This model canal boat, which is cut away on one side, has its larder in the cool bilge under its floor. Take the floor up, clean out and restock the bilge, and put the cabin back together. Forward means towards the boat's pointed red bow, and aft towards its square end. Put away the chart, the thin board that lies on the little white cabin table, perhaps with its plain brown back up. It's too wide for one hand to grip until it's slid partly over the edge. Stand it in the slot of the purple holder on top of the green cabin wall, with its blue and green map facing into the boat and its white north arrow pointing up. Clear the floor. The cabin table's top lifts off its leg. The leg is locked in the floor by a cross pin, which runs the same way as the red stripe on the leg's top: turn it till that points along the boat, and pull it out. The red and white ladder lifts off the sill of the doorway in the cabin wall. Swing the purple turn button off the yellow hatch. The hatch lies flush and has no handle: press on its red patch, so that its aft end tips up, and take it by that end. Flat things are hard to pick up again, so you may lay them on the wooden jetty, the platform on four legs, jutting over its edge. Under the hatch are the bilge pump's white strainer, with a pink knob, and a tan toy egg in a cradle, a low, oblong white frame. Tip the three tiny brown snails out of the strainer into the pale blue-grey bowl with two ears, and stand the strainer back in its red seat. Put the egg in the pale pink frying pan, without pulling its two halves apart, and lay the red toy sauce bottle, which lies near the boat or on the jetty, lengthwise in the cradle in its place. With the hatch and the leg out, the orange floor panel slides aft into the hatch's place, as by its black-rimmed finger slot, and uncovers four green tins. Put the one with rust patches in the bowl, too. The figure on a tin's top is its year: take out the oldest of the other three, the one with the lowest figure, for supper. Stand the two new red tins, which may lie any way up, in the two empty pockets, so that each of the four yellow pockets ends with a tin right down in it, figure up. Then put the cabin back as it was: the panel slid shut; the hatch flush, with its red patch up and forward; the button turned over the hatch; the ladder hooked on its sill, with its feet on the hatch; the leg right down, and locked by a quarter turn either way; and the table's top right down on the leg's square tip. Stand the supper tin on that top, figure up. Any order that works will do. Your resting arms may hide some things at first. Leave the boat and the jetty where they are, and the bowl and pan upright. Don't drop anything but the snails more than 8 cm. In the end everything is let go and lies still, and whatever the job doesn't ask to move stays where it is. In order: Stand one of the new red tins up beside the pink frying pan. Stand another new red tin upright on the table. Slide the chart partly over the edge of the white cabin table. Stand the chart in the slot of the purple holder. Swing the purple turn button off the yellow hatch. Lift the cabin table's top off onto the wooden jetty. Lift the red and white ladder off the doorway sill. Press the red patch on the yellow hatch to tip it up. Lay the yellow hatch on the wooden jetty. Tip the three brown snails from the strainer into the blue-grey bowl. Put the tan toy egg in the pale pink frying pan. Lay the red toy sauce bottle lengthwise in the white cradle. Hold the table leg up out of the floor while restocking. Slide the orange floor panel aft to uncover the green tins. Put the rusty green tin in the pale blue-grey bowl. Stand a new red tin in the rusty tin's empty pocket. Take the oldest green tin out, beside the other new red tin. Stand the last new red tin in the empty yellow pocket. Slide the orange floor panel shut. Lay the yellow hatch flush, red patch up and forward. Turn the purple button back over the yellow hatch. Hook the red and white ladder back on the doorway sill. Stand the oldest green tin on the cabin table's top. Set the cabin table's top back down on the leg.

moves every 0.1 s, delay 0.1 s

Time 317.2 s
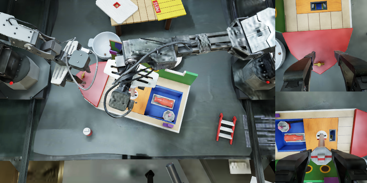C573 R498664304501600500595499468038 L457676314548587486471500404035

R496494498
R496494498
R496495498
R496494498
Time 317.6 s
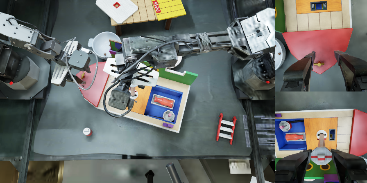C573 R498662304501600500595499468038 L457676314548587486471500404035

R496495498
R497495498
R497495498
R497496498
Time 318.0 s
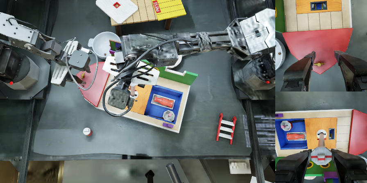C573 R498659304501600500595499468038 L457676314548587486471500404035

R496499498
R496501498
R496501498
R497502498
